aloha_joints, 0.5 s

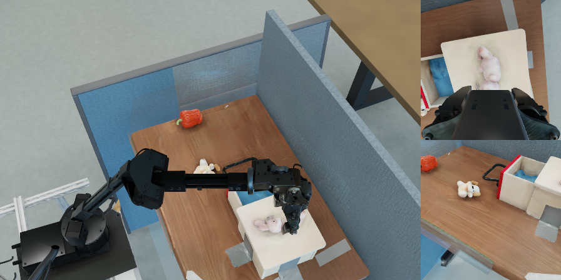R joints -22 35 -43 6 94 -14, 409 -158 173, 7 3 -100, -13 -99 -4, 55. Camera 151 -457 962, 18 55 -82, 95 -32 0
[-0.390, 0.605, -0.743, 0.097, 1.633, -0.244, 0.99]

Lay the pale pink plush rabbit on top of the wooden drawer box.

done
